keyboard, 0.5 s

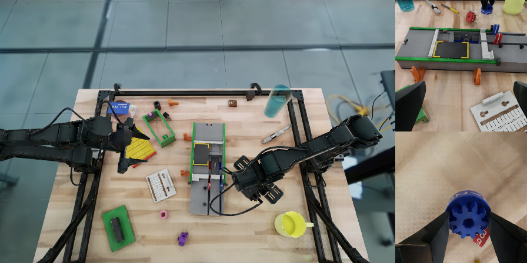R 208 851 179, 0 100 0, -67 0 74, 34. L -188 741 272, 84 53 1, 2 0 -100, 80. Camera 937, -1 91 42, 100 1 0

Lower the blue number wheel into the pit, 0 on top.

R> a13 r6 w3 q2 j6 x34
